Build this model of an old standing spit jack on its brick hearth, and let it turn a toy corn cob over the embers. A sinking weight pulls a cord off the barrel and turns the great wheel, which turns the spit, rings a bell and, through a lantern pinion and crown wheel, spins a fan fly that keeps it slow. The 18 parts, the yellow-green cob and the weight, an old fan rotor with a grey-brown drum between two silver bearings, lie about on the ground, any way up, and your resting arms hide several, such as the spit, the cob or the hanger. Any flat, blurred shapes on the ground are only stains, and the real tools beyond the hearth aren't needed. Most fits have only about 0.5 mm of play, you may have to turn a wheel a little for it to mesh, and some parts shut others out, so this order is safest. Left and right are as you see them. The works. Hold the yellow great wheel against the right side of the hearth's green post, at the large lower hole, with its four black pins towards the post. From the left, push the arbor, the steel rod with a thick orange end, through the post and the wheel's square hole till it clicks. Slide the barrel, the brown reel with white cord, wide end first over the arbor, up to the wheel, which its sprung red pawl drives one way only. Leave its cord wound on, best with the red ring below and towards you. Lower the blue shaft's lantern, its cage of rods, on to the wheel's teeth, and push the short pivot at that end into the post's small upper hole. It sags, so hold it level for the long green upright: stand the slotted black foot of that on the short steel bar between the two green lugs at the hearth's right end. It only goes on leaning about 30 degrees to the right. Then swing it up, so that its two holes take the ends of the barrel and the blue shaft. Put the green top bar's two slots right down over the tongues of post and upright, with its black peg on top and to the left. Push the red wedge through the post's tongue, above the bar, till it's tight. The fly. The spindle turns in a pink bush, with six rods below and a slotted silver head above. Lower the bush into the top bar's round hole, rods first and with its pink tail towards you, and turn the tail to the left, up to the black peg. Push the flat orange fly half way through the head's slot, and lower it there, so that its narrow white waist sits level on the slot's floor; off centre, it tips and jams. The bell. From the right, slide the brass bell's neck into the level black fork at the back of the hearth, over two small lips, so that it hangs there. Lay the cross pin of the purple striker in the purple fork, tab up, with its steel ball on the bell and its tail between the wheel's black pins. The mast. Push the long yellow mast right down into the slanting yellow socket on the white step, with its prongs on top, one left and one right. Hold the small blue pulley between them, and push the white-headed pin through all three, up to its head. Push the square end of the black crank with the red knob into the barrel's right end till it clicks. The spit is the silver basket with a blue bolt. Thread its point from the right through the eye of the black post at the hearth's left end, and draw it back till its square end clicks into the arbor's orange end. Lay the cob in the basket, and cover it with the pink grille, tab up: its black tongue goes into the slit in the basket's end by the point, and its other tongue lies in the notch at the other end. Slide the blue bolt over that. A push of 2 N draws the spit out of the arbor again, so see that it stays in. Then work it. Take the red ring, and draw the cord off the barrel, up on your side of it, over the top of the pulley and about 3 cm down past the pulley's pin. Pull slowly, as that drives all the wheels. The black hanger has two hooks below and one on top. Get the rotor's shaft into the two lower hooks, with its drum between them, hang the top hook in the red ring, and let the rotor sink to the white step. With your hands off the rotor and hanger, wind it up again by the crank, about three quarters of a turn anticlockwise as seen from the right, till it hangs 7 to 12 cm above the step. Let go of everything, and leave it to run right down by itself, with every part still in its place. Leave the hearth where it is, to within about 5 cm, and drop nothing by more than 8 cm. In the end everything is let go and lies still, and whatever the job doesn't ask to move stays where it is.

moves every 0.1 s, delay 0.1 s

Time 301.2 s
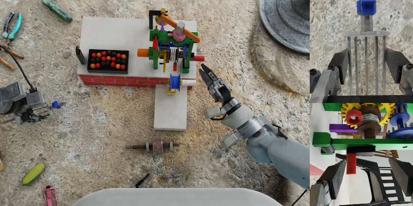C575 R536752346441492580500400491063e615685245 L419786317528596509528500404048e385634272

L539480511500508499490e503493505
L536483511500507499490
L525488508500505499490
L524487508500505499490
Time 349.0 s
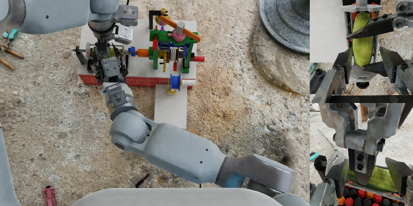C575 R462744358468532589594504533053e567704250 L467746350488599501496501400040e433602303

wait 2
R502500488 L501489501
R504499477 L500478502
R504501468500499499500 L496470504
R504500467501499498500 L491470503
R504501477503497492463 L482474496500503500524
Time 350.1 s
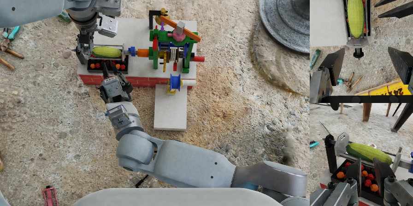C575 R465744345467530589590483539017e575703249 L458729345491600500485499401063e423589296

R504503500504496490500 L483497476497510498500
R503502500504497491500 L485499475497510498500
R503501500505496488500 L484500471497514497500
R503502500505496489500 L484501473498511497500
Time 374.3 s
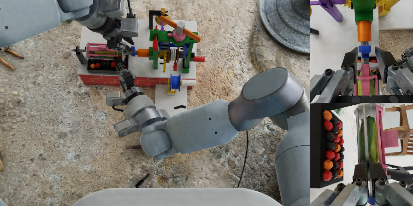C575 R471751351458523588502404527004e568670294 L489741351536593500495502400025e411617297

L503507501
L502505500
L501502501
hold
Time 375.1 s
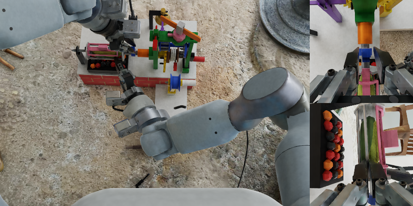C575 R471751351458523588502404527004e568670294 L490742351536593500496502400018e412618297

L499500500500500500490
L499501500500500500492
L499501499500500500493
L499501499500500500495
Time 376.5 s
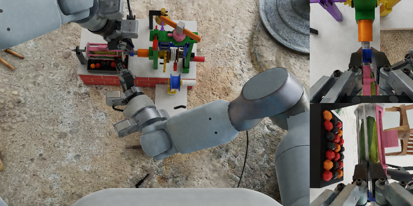C575 R471751351458523588502404527004e568670294 L488742351537593501496502400012e411618296

L492501500
L492501500
L492501500
L492501500
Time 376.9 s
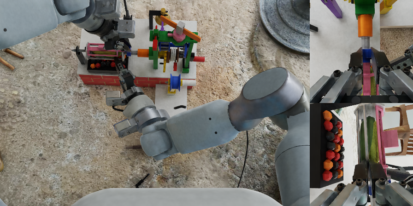C575 R471751351458523588502404527004e568670294 L486742351537593501496502400012e410618296

L492501500
L494501500
L496501500
L496501500
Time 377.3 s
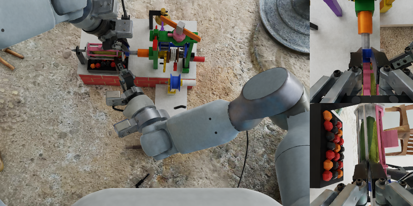C575 R471751351458523588502404527004e568670294 L485742351537593501496502400012e409618296

L496501500
L496501500
L496501500
L496501500
L496501500
L499501500500500500490
L501501500
L501501500500500500516
L501500500500500500516
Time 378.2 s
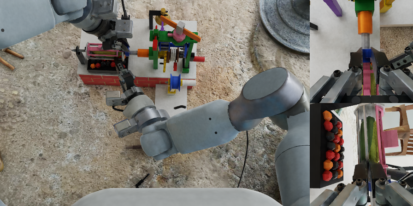C575 R471751351458523588502404527004e568670294 L485742351537593501496502400013e409618296

L500500500500500500514
L500500500500500500505
hold
hold
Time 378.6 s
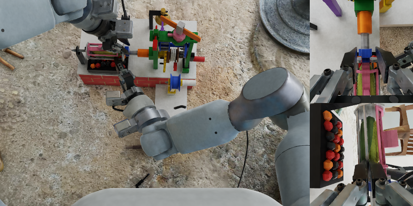C575 R471751351458523588502404527004e568670294 L485742351537593501496502400027e409618296

hold
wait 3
R500500500500500500514 L498493500
R500500500500500500511 L495487500
R500500500500500500508 L491475501
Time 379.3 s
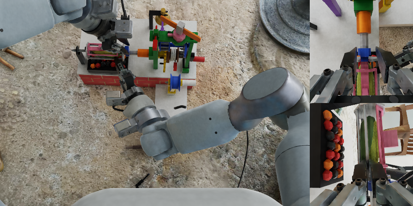C575 R471751351458523588502404527013e568670294 L484739351537593500496502400027e408616294

R498499500 L489470501
R498499500 L493478502
R500499496 L495482500
R501498493 L494482498e489495492
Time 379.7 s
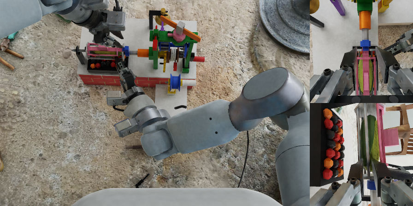C575 R472751351458523588502404526013e568670294 L481731351537593500496502400027e404612292

R502498492 L493481501e489495492
R502499492 L497484501
R501500493 L498487500
R500500494 L498490501
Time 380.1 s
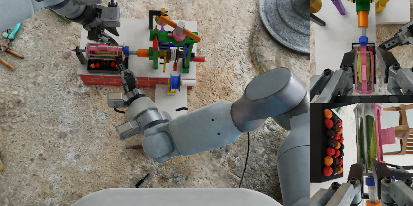C575 R472750349458523588502404526013e570670294 L479725351537593500496502400027e402610290

R501500493 L500494501
R503499492 L501497500
R503500491
R502500491
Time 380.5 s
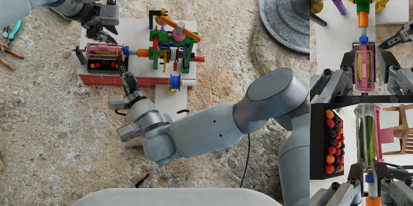C575 R474749347458523588502404526013e571671293 L479724351537593500496502400027e401609289

R502500491
R501500494
R500500496
R499500498
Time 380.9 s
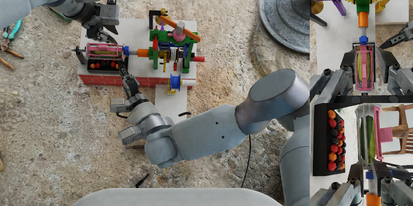C575 R474749346458523588502404526013e572671293 L479724351537593501496502400027e401609289

R499500498
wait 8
R503499488494497505500
R505497477487495509500
R507495473484494510500
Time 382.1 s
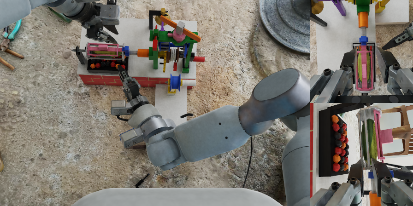C575 R476749339452530583508408538013e578667294 L479724351537593501496502400027e401609289

R504493472485493510500
R505494472485493510500
R506494472485493510500
R506493472485493510500
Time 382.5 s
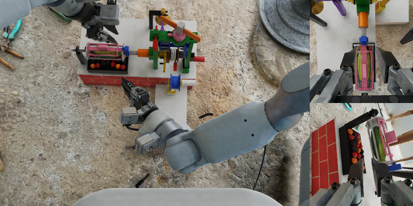C575 R478748327440540570516421559013e589659295 L479724351537593501496502400027e401609289

R506494472484493510500
R509495475485495511500
R512496479486497511500
R517500482485499512500
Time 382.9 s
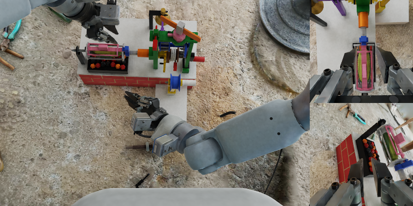C575 R481747318431544557521436574013e599654293 L479724351537593501496502400027e401609289

R520500486486501513500e531496481
R525503492487504513500e530500478
R526505494487505513500
R527506497487506513500
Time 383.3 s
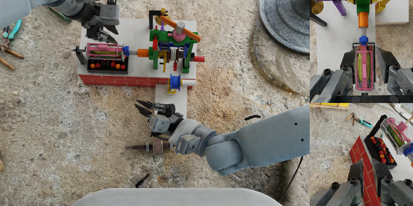C575 R489747313424541551534458584013e610652286 L479724351537593501496502400027e401609289

R529506498487507513500
R529507497487506513500
R529507497488506513500
R529507498488506512500e520505474
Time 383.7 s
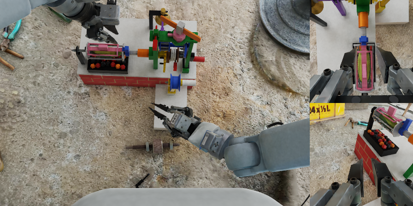C575 R501749311421535550548486586013e619653277 L479724351537593501496502400027e401609289

R529508496488506512500e520506471
R529505499488507513500
R528506498488507513500
R528506498488507513500e515506473
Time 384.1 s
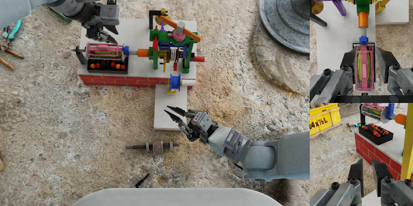C575 R510750310420530551556508582013e625655268 L479724351537593501496502400027e401609289

R529507496488506513500e517508466
R531506498488507513500
R530506500488507513500
R529505499488507513500
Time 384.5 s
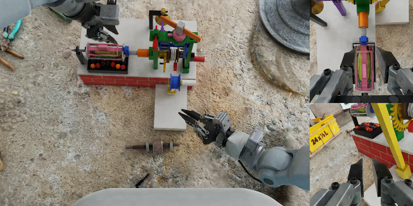C575 R521752308419525552558535573013e631657257 L479724351537593501496502400027e401609289

R529505499489507513500
R524505503489506513529
R520506507489506513529
R511504515490505514521e496517484
